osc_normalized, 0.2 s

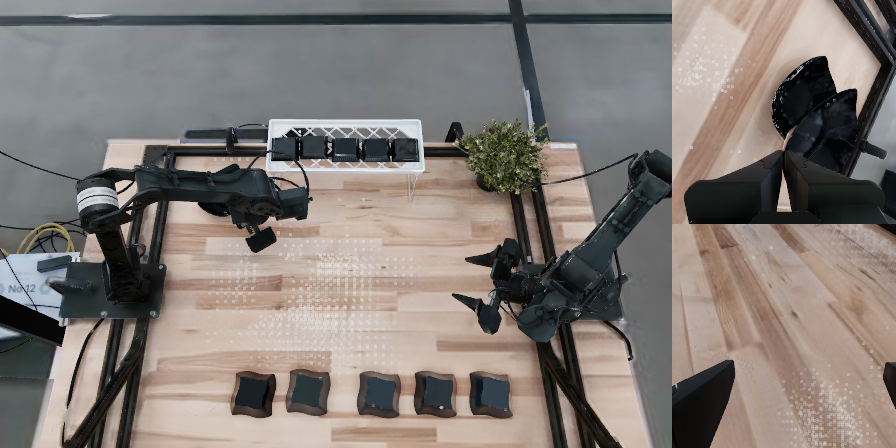R -2 -251 115, 35 79 -51, 91 -41 0, 79. L 172 228 84, 45 34 -83, 71 43 56, 2. Camera -303 10 1049, 41 0 -91, 0 -100 0

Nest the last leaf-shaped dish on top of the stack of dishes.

[0.000, 0.000, 0.000, 0.000, 0.000, 0.000, -1.00, 0.059, 0.105, -0.072, 0.030, -0.111, 0.168, 1.00]
